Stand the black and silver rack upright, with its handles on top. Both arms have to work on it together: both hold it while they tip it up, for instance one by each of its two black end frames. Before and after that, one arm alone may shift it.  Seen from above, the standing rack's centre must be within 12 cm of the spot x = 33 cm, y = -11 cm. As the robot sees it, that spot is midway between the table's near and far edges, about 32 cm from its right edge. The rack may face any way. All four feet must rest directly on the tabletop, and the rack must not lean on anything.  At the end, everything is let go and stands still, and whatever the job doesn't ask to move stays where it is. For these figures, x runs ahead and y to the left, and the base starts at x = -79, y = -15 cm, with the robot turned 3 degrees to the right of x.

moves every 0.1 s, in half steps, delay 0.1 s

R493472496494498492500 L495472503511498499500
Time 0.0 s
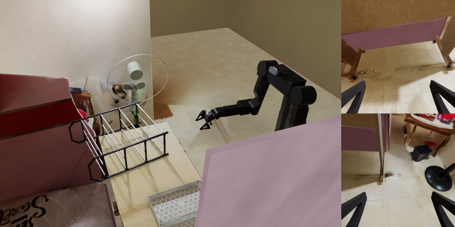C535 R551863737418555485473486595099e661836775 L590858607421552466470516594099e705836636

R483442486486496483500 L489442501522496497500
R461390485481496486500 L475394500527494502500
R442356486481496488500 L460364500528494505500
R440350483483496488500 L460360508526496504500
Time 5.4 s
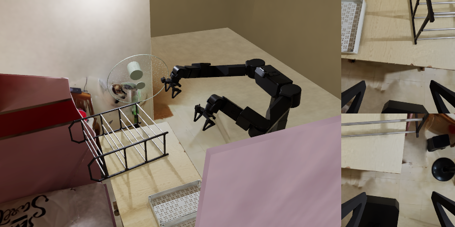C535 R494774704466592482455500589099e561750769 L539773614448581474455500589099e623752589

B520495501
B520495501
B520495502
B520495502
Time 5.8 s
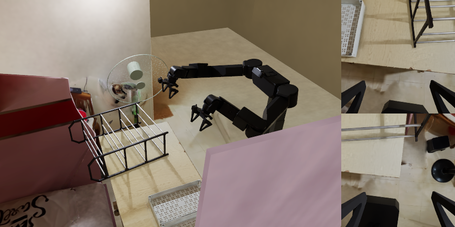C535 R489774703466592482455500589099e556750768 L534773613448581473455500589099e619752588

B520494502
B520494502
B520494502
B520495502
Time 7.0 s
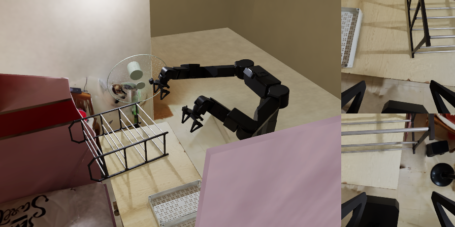C535 R475774700466592482454500589099e541750765 L521773610448581473454500589099e605752586

B520495502
B520495502
B520495502
B520494502
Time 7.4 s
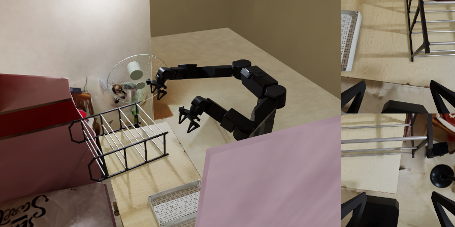C535 R470774698466592482453500588099e536750764 L516773609449581473453500588099e601752585

B520494502
B520494502
B520495502
B520495501
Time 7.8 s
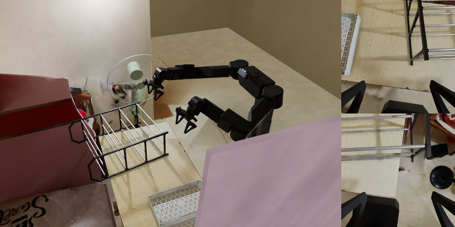C535 R465774697466592482453500588099e531750763 L512773607449581473453500588099e596752584

B520495501
B520495502
B520494502
B520494502
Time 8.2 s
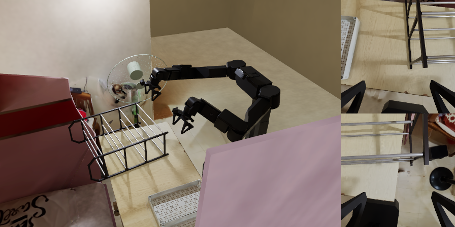C535 R460774696466592482453500588099e526750762 L507773606449581472453500588099e592752583

B520494502
B520495502
B520495502
B520495502
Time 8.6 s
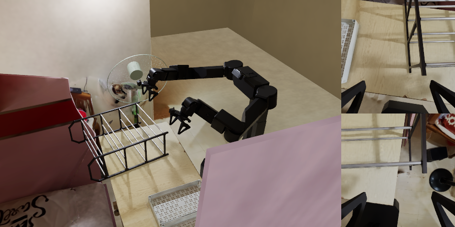C535 R456774694466592481452500588099e521750761 L503773605449581472452500588099e587752583

B520495502
B520494502
B520494502
B520494502
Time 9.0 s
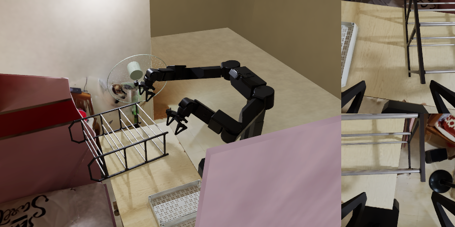C535 R451774693466592481452500588099e516750760 L498773604449581472452500588099e583752582

B520494502
B520495501
B520495501
B520495502
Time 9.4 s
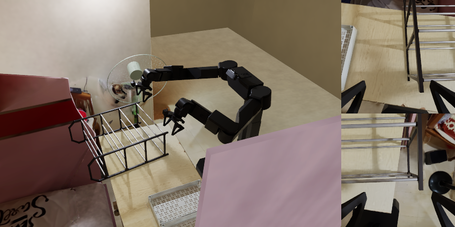C535 R446774691466592481452500588099e510750759 L493773603449581472452500588099e579752581

B520495502
B520494502
B520494502
B520494502
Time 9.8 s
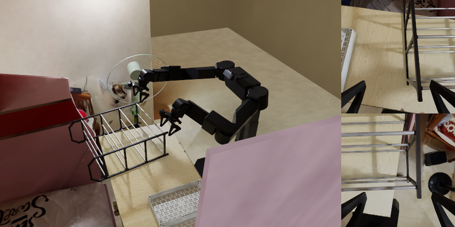C535 R441774690466592481451500587099e505750757 L489773601449581472451500587099e574752580

B520494502
B520495502
B520495502
B520495502
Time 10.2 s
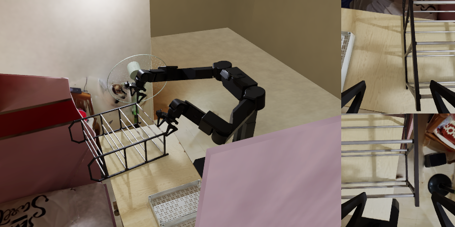C535 R436774689467592481451500587099e500750756 L484773600449581471451500587099e570752579

B520495502
B520494501
B520494502
B520494502
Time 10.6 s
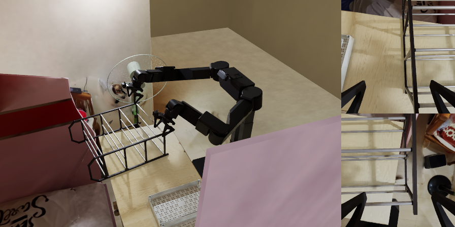C535 R431774687467592481451500587099e495750755 L480773599449581471451500587099e565752578

B520494502
B520495502
B520495502
B520495502
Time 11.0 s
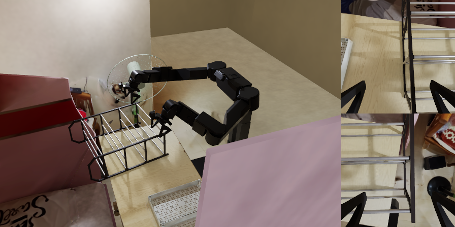C535 R427774686467592481451500587099e490750754 L475773598449581471451500587099e561752577

B519495502
B519494502
B519494501
B520494502
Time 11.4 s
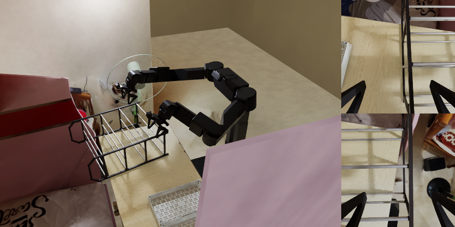C535 R421774684467592481450500587099e485750752 L471773596450581471450500587099e556752576

B520494502
B520495502
B520495502
B520495501
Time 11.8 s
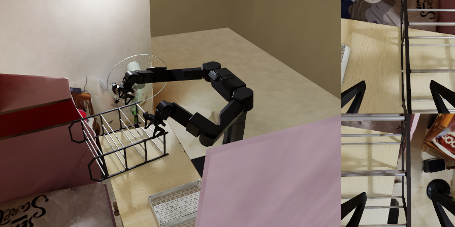C535 R417774683467592480450500587099e480750752 L467773595450581471450500587099e552752575

B520495502
B520494502
B520494502
B520494502
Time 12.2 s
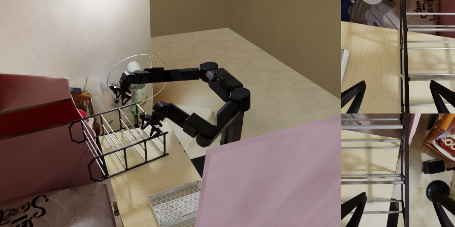C535 R412774681467592480450500586099e475750750 L462773594450581471450500586099e548752574

B520494502
B520495502
B520495502
B515496501
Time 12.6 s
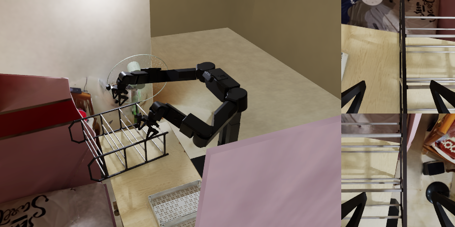C535 R407774680467592480449500586099e470750749 L458773592450581470449500586099e543752573

B510497500
B506498500
hold
hold
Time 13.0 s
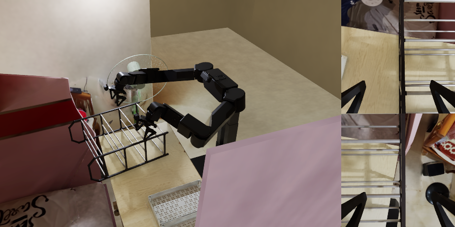C535 R405774679467592480449500586099e467750748 L455773592450581470449500586099e540752572

hold
hold
R486514498499500502471 L487516499506500492471
R473528498499500502471 L475530498509500484471
R464552498500502500483 L466548495513498479483
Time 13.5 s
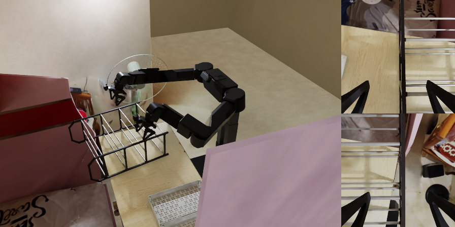C535 R403774679465591479449500586078e467750748 L454775591453583472449501586078e540752573

R463574491e497504475 L462560497516498476500e467486528
R477574488e498500478 L473548491512496481500e475478520
R479566498504504495500 L479540478497496490500
R479548494 L476530486
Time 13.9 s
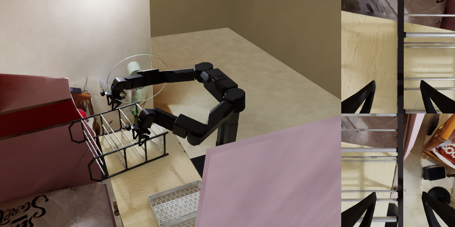C535 R397784677464591479449500586070e467750744 L449786590465591479449501586069e535751577

R483554493 L479540498
R489556491 L485542505e489498511
R492548494 L490536504e491488507
R493538497 L492520493
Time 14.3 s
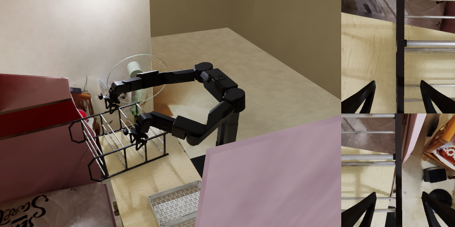C535 R393790676464591478449500586070e467752741 L445793589465592480449499586069e533752578

R494534498e499498487 L490504494
R496534498e499496487 L491508501
R496528500 L491514505
R493518497 L490516509e491492507
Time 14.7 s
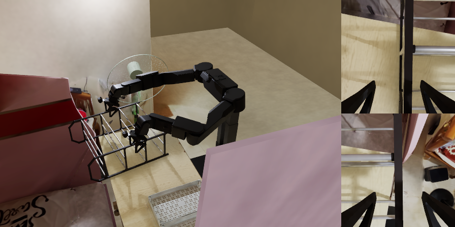C535 R392795675465591479450501587070e467752739 L444795586465591477448501585069e533752579

R494518493 L493518508e491490507
R496516494 L496510500
R499510497 L492494503
R500508500 L493492506
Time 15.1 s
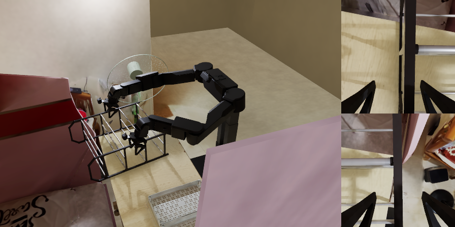C535 R391797675464591479450501587070e467752737 L444799586466592479448501585069e532751579

R500508500 L494496508
R501508498 L494496510
R500508500 L494496508
R501506498 L495496507
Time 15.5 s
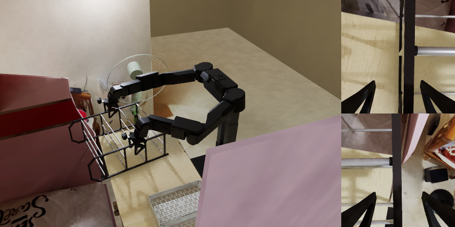C535 R391797675465591479450501587070e467752737 L443798586466591478448501586069e532751579

R501506498
R503504499
R503504499
R503504499
R503504499
R503504499
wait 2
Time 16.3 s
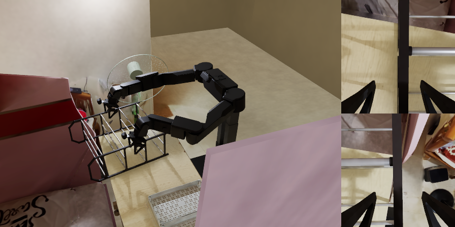C535 R391798675465591479450501587070e467752737 L443798587465591479449501586069e532751580

hold
hold
hold
R500502500500498500460 L498500506500500500460
R501504498500498500460 L496502509501500498460
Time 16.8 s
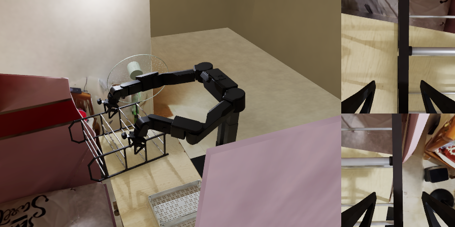C535 R391798675465591479450501587063e467753737 L443798587465591479449501586063e532751580

R500504500500500500460 L496502509500500500460
R500504500500500500464 L497500503500500500464
R500502500500500500480 L501500498500500500480
R501500498502500501494 L502500501500500500495
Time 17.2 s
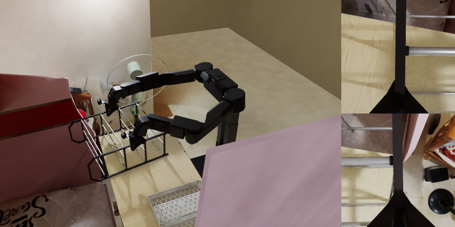C535 R391798675465591479450501587006e467753737 L442798588466591478448501586006e531751581

R501500498500500500494 L501500503500500500495
R501500498500498500494 L501500503500500500495
R501484498 L502484501
R501468498 L502468501
R510438497496500509494 L509440499496502509495
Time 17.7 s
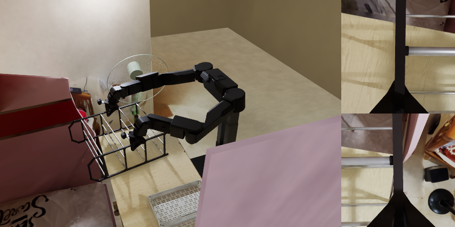C535 R391798675466592479450501587006e467753738 L442798588467592479448501586006e531750580

R518414494491500518494 L514414497492502519495
R538386481483494530494 L531394498486504529495
R547374485480494537494 L539384499480504537495
R556380484477494540494 L548394500479506541495e561468451
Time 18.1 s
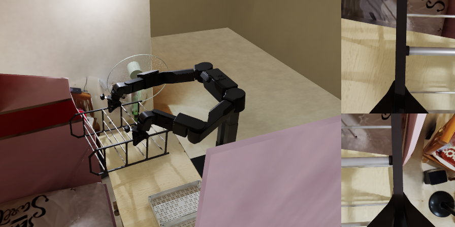C535 R396788675456587476452500588006e467752745 L447786587458587473448501585006e536746576

R561398484477494540494 L549408501480506539495e559478457
R565416483478494538494 L554422500481506535495
R563422485478494538494 L551432502481506535495
R562426486479494537494 L550438503480506537495
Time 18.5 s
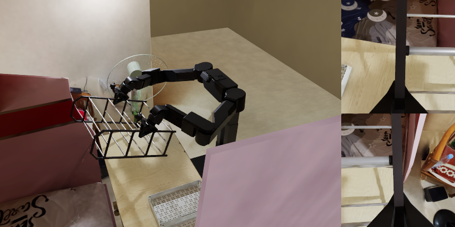C535 R405772673436569466453499588006e469754756 L455770586438569462448501586006e546743568

R561430488479494537494 L550444503480506537495
R561440488478494538494 L550454503481506535495
R559446487478494538494 L549460501481504535495
R557452489479496537494 L548466500481504535495
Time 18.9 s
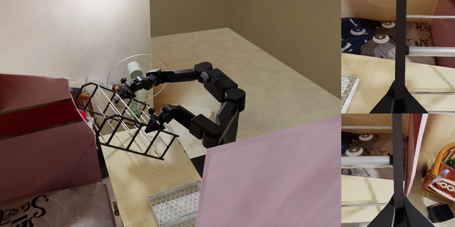C535 R414763672421546459453500588006e470760761 L464761584423545454449501586006e555745563

R554456490479496537494 L546472499481504535495e543554481
R550464488478496538494 L544480499484504534495e544566483
R549470490479496537494 L541492500486506533495
R548480487479496535494 L542496498484504534495
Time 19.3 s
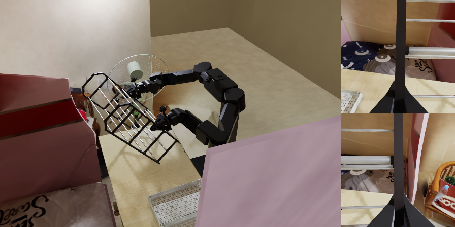C535 R422758671413519455454499589006e472768762 L471756583415518451450500587006e562755560

R550478484479496537494e515564489 L544494494484502534495
R548490483479496537494e518572483 L542502491482502534495
R547502480477496534494 L541508491482502534495e562586502
R546512482480496533494 L541522491482502534495e565596509
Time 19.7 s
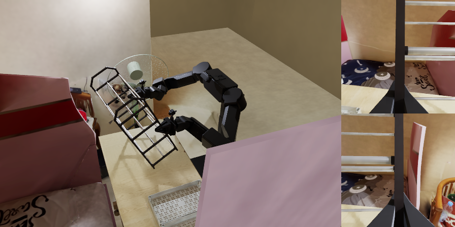C535 R429758670412491454454499589006e476780761 L478756581413490451451500587006e571768559

R544516481480496533494 L539530490484502534495
R528512484488496519494 L525526493491502518495
R522514483490498513494 L519526491494500510495
R523498486486498523494 L518508492490500520495
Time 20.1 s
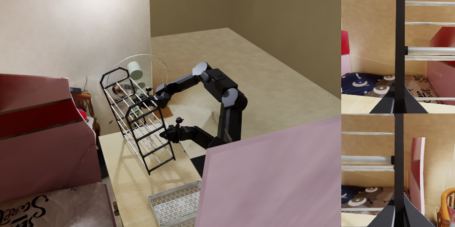C535 R435764669415472456454499589006e481792760 L484763580416471454452500588006e581783562

R523504486488498519494 L521516491491500518495
R517518485491498511494 L515528491494500510495
R513500490494498510494 L509512495494500508495
R510490491494498510494 L506504496494500508495
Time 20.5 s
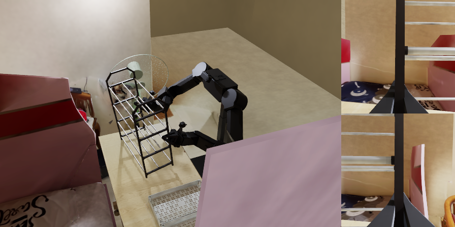C535 R439768667418461457454500589006e484798758 L487767578420460456452500588006e586788563

R512484492492498514494 L507500499494500510495
R512490492492500514494 L508508497496500509495
R512498492494500510494 L507516499497502507495
R510498491494498510494 L507514499496502509495
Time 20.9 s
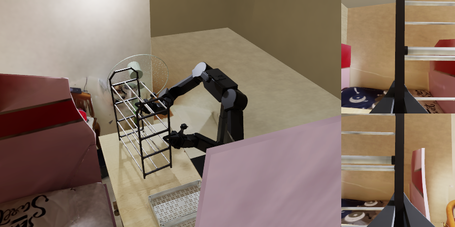C535 R440769667421455459454499589006e486801757 L488767577422454458452500588006e588790564

R507488494494498510494e511518489 L506506500497500507495
R502484494496500505494e506512492
R503480497496500505494 L500498504
R503478497496500505494 L500494504
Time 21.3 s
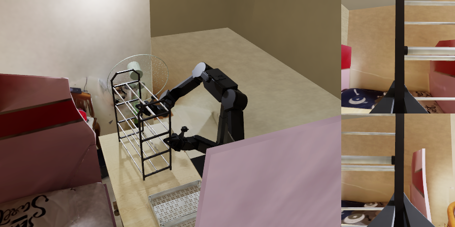C535 R441772666422453459454499589006e488804757 L489770577423452458452500588006e590792565

R503478499496500505494 L500494504
R503478497496498505494 L500494504
R503478497496498505494 L502494505
R503482497 L500496504
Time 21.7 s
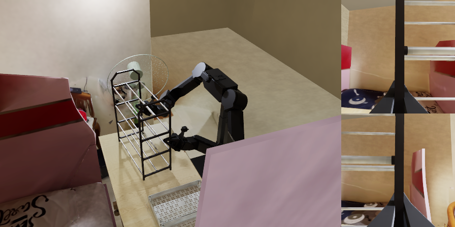C535 R441771666422452459454499589006e488804757 L489770577424451458452500588006e590792565

R503484497
R503486497
R503486497
R503498497 L501512503501502498495
R503506497498500499494 L501520503502502496495
R502516496502500496494 L499524502502502494495
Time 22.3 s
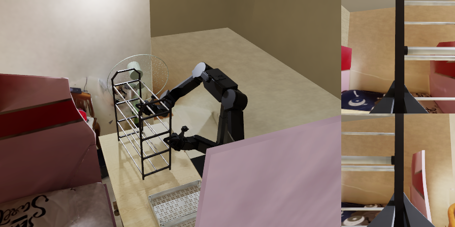C535 R441770666423451459454499589006e489805756 L489769577424450458452500588006e590793565

R500518496 L497528501505502493495
R501512498 L497520503502502494495
R498512499501500498494 L498518504
R501514498 L498520504
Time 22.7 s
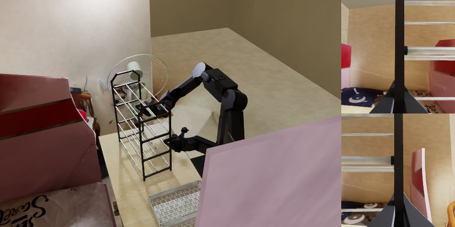C535 R441772666422452459454500589006e489805756 L489772577423452458452500588006e591793566

R499520497 L498526504502500496495
R499520497502498496494 L497524501
R499518497 L497520503
R499516497 L497520503
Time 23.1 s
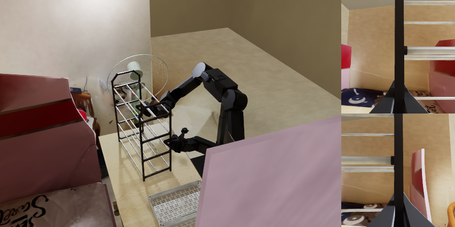C535 R441773666423451460454499589006e489806756 L489772577423451458452500588006e591794566

R499514497 L497520503502502494495
R499514497 L497520503502502494495
R499514497 L497520503502502494495
R499514497 L497520503502500494495
R499514497 L497520503502500494495
R499514497 L498518504
R501514498502500496540 L498518504502502496540
R501512498502500496540 L498516504502502496540
R503510503502500496540 L504512502504500495540
R503506510503500497540 L508498497501498498540
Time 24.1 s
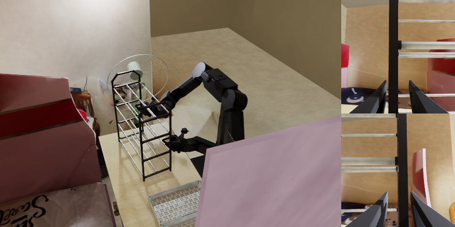C535 R442773665423451459453500588041e490806756 L489774578422453459453500588040e591795566

R524500521503500499532 L529488510500498500534
R541496532502502501519 L548486520500500500520
R555490540502502501505 L560480533500504500506
R550490536 L559476524
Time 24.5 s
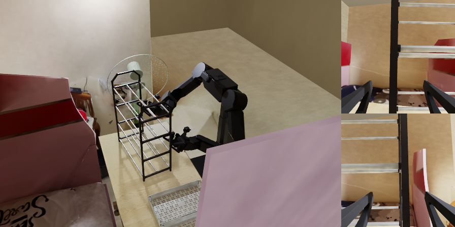C535 R448772667422453459453501588079e490807757 L494774581422454457452499588078e592795566

R544484529 L549474522
R543470533 L549460522
R548454537 L557444525
R535462525e497490518 L540452519
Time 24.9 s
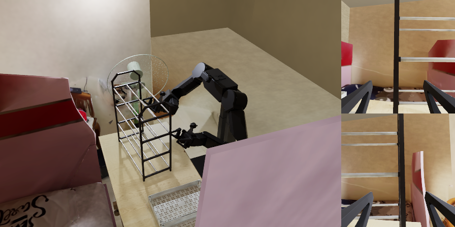C535 R457768672421455459453501588079e491806760 L503770585422455456452499587078e596792565

R513474512500498506500e500496511 L516470509497504503500e510492496
R494490510 L503488497e508502501
R488496513 L505490489
R489498511 L502496490
